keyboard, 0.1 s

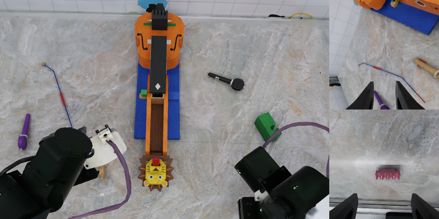R 210 766 137, -2 100 0, 100 2 1, 57. L -142 645 279, 12 61 78, 44 67 -59, 22. Camera 841, 2 88 47, 100 -2 0

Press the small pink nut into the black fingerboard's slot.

L> x1
